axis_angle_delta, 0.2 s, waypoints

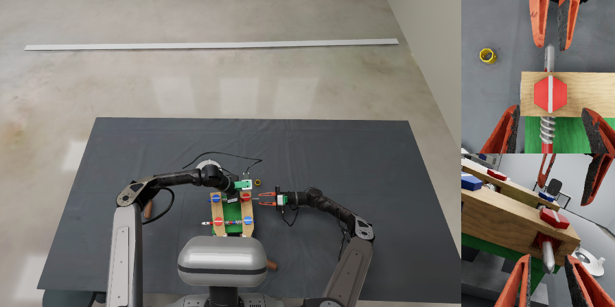R 447 -145 113, -1 100 0, 91 1 41, 27. L 448 -54 169, 2 -49 -87, -100 -2 -1, 49. Camera 52 -24 1212, 50 1 -87, -1 -100 -2

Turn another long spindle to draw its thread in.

right position: 0.0 0.7 0.0; rotation: -0.86 0.44 0.27 0.9; gripper: 2.6
left position: -0.2 -0.5 -0.7; rotation: -0.64 0.44 -0.62 0.6; gripper: 5.0
